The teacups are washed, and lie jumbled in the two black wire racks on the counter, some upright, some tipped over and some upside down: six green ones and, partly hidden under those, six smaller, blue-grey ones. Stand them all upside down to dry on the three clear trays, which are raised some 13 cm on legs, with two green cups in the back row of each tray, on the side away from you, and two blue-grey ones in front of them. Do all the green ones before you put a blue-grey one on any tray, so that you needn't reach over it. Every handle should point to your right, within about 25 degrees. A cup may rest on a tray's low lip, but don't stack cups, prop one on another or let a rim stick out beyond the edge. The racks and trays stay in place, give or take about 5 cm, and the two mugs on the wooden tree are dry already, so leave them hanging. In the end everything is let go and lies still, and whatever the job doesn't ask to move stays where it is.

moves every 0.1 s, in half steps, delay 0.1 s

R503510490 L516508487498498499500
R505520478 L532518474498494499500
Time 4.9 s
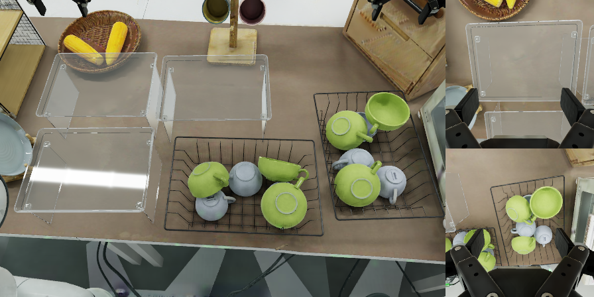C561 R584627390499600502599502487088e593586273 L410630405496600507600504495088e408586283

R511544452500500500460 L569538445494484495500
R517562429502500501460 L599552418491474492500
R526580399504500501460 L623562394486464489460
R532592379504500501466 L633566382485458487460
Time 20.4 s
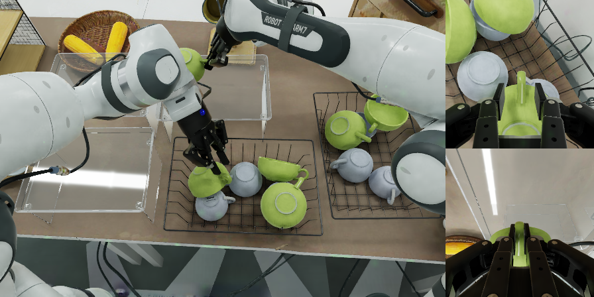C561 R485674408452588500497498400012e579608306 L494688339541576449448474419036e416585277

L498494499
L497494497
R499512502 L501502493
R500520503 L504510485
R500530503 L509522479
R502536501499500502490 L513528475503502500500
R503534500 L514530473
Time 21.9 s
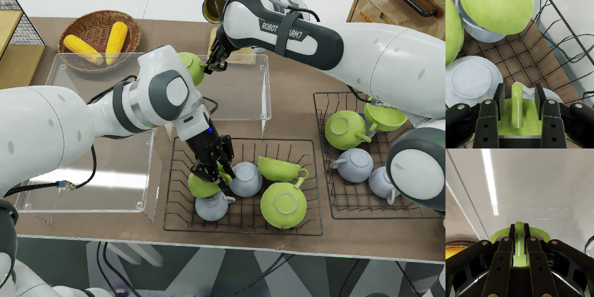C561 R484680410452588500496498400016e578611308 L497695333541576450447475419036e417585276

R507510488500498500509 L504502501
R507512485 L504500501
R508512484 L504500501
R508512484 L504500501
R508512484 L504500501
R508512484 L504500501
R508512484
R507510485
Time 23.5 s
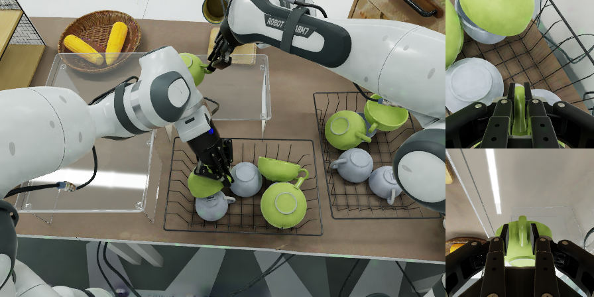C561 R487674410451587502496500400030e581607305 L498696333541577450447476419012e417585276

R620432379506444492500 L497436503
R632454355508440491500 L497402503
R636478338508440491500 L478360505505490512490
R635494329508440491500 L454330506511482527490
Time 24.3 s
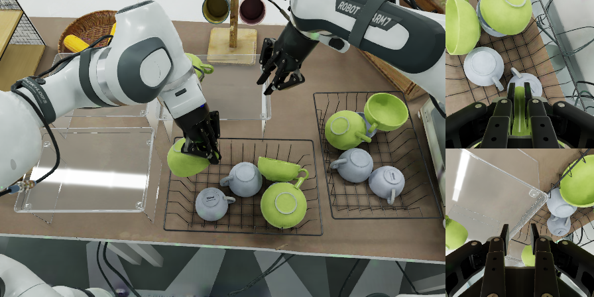C561 R521664377458589484548507413030e589587275 L488669338531589468463480409012e407583259

R621522325510446498500 L293434519541448554490
R615526325508446499500 L287456516537450546490
R597542331507452501500 L284474517527462533490
R582556337507456501500 L284484517519472524490
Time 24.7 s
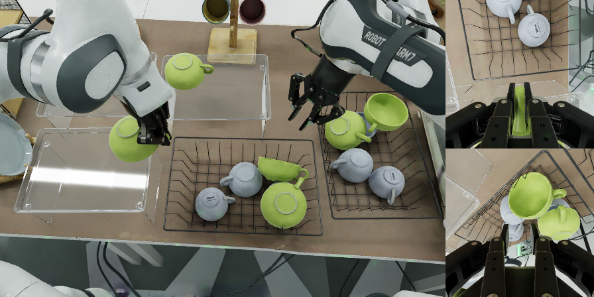C561 R539668354463590477569510429030e585583255 L461658343512599493488495401012e399586241

R542566374504470501500 L286498518510482516490
R507570410504482501500 L287510519504490508490
R486554447503490500500 L300536517501496506490
R480540473504492501500 L313556517
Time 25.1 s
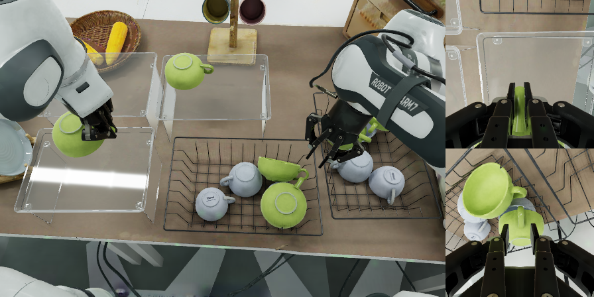C561 R547679337466590473578511438030e581583241 L431658348506600501498501400012e396589232

R483520489504494501500 L372574511
R484506497504494501500 L425584506
R486496501503494500500 L467570502
R486492501504494498500 L482554500501502506490
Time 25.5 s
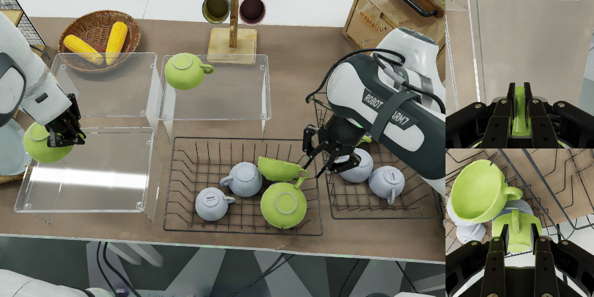C561 R546683334466590473578511439030e581584239 L414669349506600500499500400012e394590230

R486492501504494498500 L482528503501502506490
R486492501504494498500 L481510505501502506490
R487492503503496500500 L481500508501500506490
R487492503 L480496509502500507490
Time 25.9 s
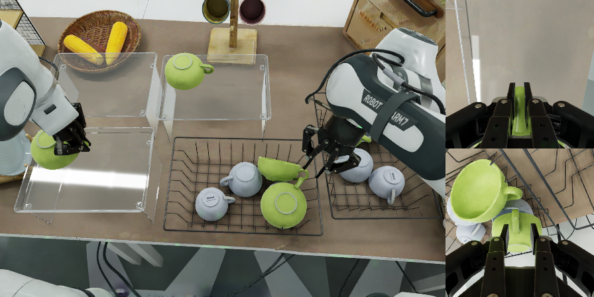C561 R546683334466590473578511439030e580584239 L414675348506600500498500400012e394590231

R487492503 L480496509502500507490
R489492504 L479496506501500506490
R489494504 L479496506
R492494504 L479496506
R492494504 L479496506
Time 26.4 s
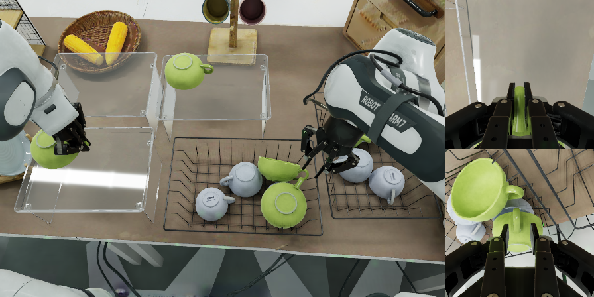C561 R545683334467590473579511440030e580584239 L414675349506600500498500400012e394590231

R495494503 L479496506
R495494503 L479496506
R495494503 L482496506
R495494503 L488496505
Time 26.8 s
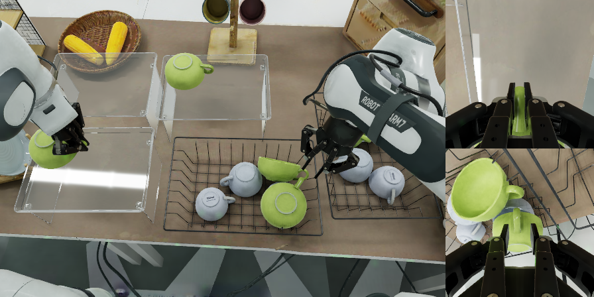C561 R545683334467590473579511440030e580584239 L412675349505600500498500400012e394590231

R495494503 L495494503
R495494503 L499494504
R495494503 L500496503
R495494503 L502496501
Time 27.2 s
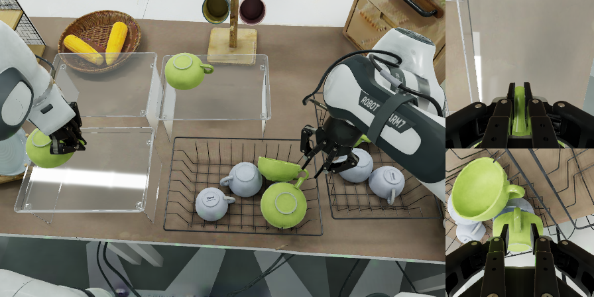C561 R545683334467591474579512440030e580584239 L411675349504600500498501400012e394590231

R497496503
hold
hold
hold
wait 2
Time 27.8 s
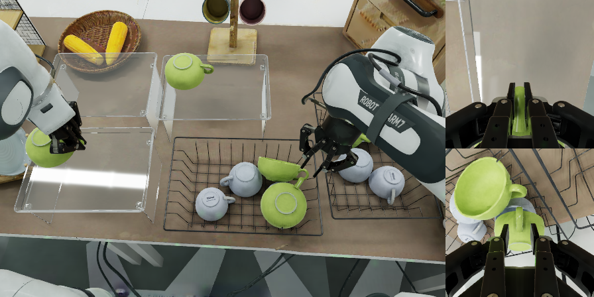C561 R544682334467591474579512440030e580584239 L411674350504600501498501400012e394590231

hold
hold
hold
L503500497
L503500497
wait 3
R497510497 L503510497502500501490
R492518494 L504522498
R488530490499498502500 L504534498502498504490
R483540489 L503546500503498505490
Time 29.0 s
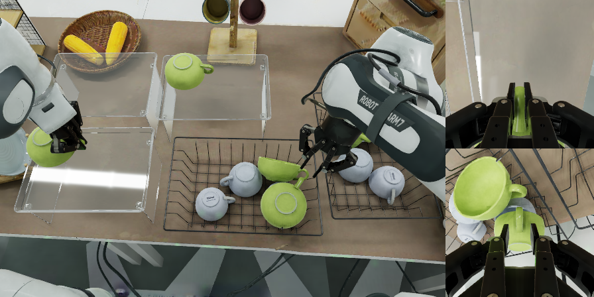C561 R544683334467590473580512440030e580584240 L412675350504600500498500400012e394589232

R485546487 L503548503505498504490
R486550489 L505546504506498502490
R489544488 L505536504506498502490
R492536491 L502528504507498501490
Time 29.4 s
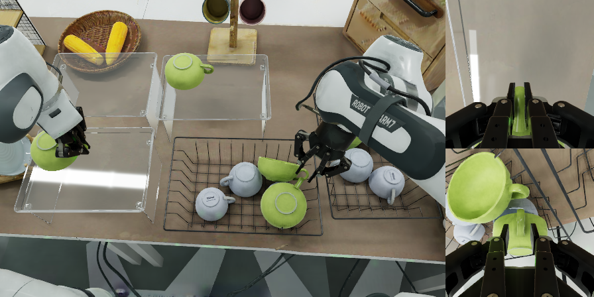C561 R542688333466590471580511441030e580583241 L412680349502600498497498400012e395589233

R494530492 L502520504507498501490
R494528492 L502514504507498501490
R495524493 L502512504507498501519
R497520495 L502512504507498501518
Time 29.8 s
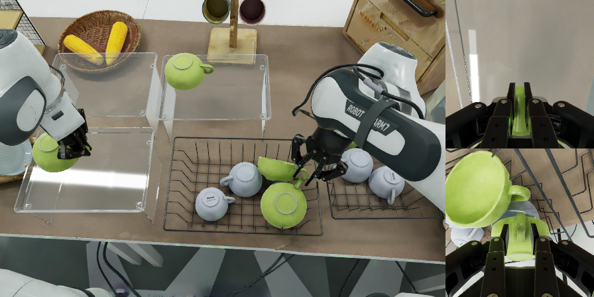C561 R541690332466590471580511441030e580583242 L412681349502600498497498400012e395589234

R500516497 L502512504507498501519
R500514497 L502512504507498501510
R501510496 L503512503507498501500
R501508496 L503512500506498499500
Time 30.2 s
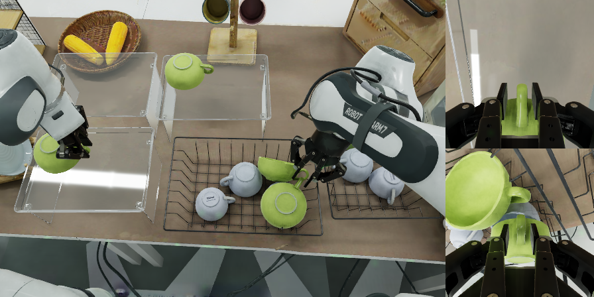C561 R540692332466590472580512441030e580583242 L412681350502600499497499400030e395589234

R500508497 L503514497
R500508497 L503514497
R500506497 L501514496
R500506497 L501512496
R500506497 L501512496
R501506498503500500470 L501512496
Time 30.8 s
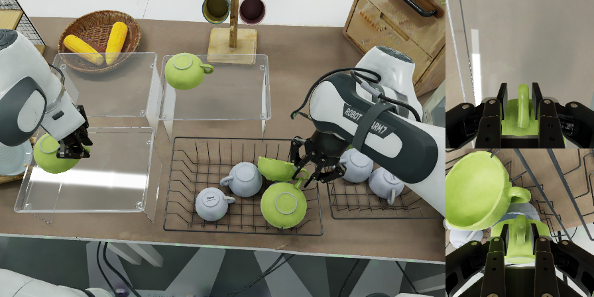C561 R540692332466590472580512441030e580583242 L412681350502600500497500400030e395589234

R503504497503500500470 L501512496
R503504497501500498471 L501498496
R503502497501500498488 L502484494
R503502497501500498489 L501448496
